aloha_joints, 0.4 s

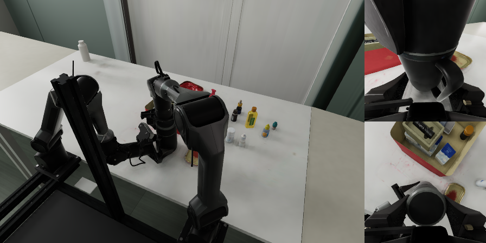R joints 52 97 -71 -9 57 27, 252 -33 125, 24 9 -97, 46 -89 3, 77. L joints -77 123 -32 -44 -68 1, 241 -29 25, 81 -48 -35, -52 -85 -3, 79. Camera -285 -358 703, 67 32 -67, 43 -90 0
[-1.336, 2.148, -0.564, -0.767, -1.187, 0.015, 0.79, 0.900, 1.692, -1.240, -0.150, 0.990, 0.470, 0.77]

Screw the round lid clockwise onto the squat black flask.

[-1.333, 2.141, -0.556, -0.768, -1.183, -0.012, 0.65, 0.929, 1.704, -1.251, -0.193, 1.005, 0.730, 0.61]
